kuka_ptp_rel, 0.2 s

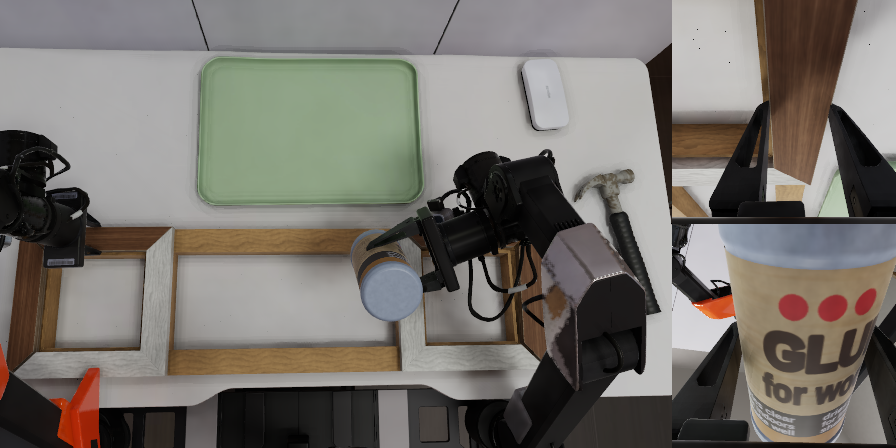R joints 14 115 -87 80 76 42, 238 -104 177, -32 92 -23, -81 -39 -43, 69. L joints 3 109 -81 59 -8 -87, 305 319 56, 2 -15 -99, 100 2 2, 37. Camera 146 1 873, 21 -6 -98, -2 -100 6

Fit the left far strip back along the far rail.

R: GRIP(47.2)
L: PTP_REL {A1 0.45, A2 0.00, A3 -0.01, A4 -0.05, A5 0.05, A6 0.41}
L: GRIP(18.7)
